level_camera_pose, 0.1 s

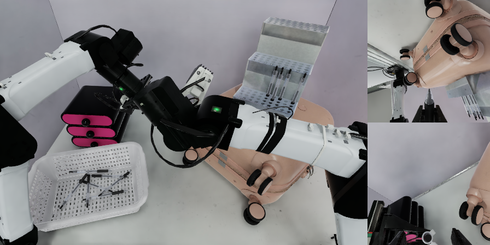R -13 318 455, -6 25 97, 82 57 -10, 45. L -63 381 494, 68 73 -4, 30 -23 93, 8. Camera 685, 1 65 76, 100 -2 0
R497580364494525597582557490045 L484595373568573496530477593008

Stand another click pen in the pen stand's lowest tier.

R497580364494525597582557490000 L484595373568573496530477593000
